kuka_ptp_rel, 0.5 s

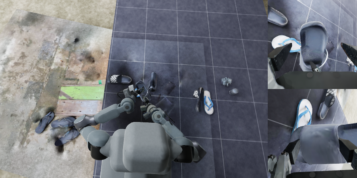R joints -70 57 -11 116 -74 -17 -41, 391 -43 227, 66 33 -68, 57 38 73, 72. L joints 40 -55 24 -123 -98 2 -69, 453 17 343, 65 -26 -71, 19 -85 49, 101. Camera 70 49 1541, 30 1 -95, 5 -100 1

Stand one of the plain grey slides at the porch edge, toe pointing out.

R: GRIP(32.2)
L: PTP_REL {A1 -0.61, A2 -2.86, A3 2.04, A4 9.27, A5 3.85, A6 0.01, A7 7.86}
L: GRIP(101.4)
